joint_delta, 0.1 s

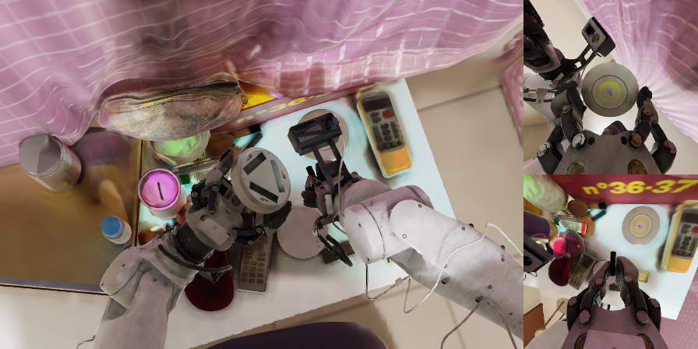R joints -65 -47 49 -117 -44 38 65, 404 -141 113, 47 23 -85, 20 -97 -15, 9. L joints 82 -87 -67 -81 -62 20 -54, 390 -50 263, 39 -81 44, 71 57 41, 94. Camera 186 -8 1288, 20 -4 -98, -21 -98 0

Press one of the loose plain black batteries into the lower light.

R478526608429594522525491 L500500500500500500500460
